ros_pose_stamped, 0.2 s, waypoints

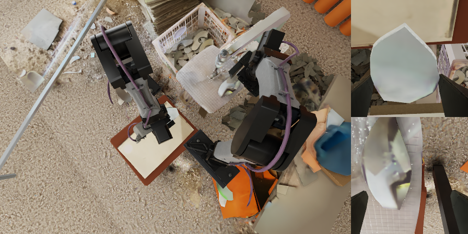R 281 -96 66, 30 2 -96, 0 -100 -2, 87. L -24 34 -74, 3 3 -100, 7 100 3, 67. Camera -91 -108 747, 12 13 -98, 74 -68 0
right_pose: {position: {x: 0.2811, y: -0.0956, z: 0.0662}, orientation: {x: -0.989, y: 0.000, z: -0.150, w: 0.011}}
right_gripper: {position: 0.0870}
left_pose: {position: {x: -0.0236, y: 0.0344, z: -0.0738}, orientation: {x: 0.036, y: 0.999, z: 0.016, w: 0.014}}
left_gripper: {position: 0.0675}

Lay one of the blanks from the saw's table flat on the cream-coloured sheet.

right_pose: {position: {x: 0.2807, y: -0.0955, z: 0.0581}, orientation: {x: -0.988, y: -0.001, z: -0.153, w: 0.002}}
left_pose: {position: {x: -0.0332, y: 0.0335, z: -0.0797}, orientation: {x: 0.071, y: 0.997, z: 0.014, w: 0.007}}
left_gripper: {position: 0.0266}
